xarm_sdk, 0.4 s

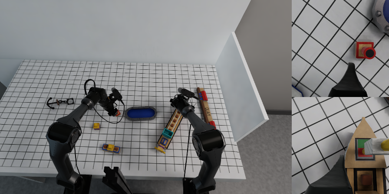R 426 -252 88, 46 -24 -86, -49 -87 -1, 74. L 391 161 78, 16 -19 -97, -81 -59 -2, 57. Camera -101 -35 988, 54 0 -84, 3 -100 2
right.set_servo_cartesian([426.3, -251.8, 87.9, -179.3, -31.2, -29.6])
right.set_gripper_position(627)
left.set_servo_cartesian([390.9, 160.6, 78.5, -179.1, -14.5, -54.3])
left.set_gripper_position(483)

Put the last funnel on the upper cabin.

right.set_servo_cartesian([423.9, -250.1, 90.7, -179.4, -30.7, -29.5])
right.set_gripper_position(632)
left.set_servo_cartesian([390.5, 160.6, 75.5, -179.9, -14.5, -53.5])
left.set_gripper_position(471)
